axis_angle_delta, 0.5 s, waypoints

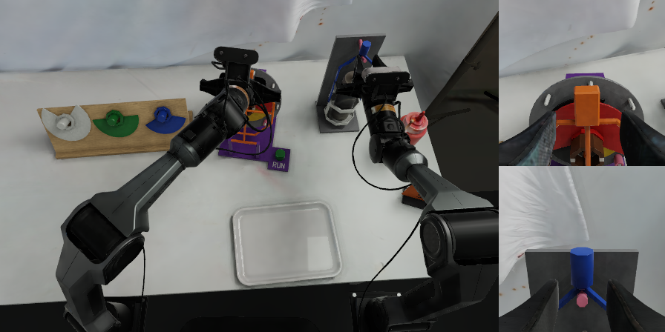R 519 -278 276, 100 2 -3, 2 -100 0, 34. L 476 -5 270, 79 -16 -59, -20 -98 0, 45. Camera -5 -8 871, 42 0 -91, -2 -100 -1

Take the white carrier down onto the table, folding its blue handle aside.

right position: 2.7 0.2 0.8; rotation: -0.05 0.82 -0.57 0.2; gripper: 3.4
left position: -3.2 2.1 3.1; rotation: -0.90 0.14 0.42 0.2; gripper: 4.6
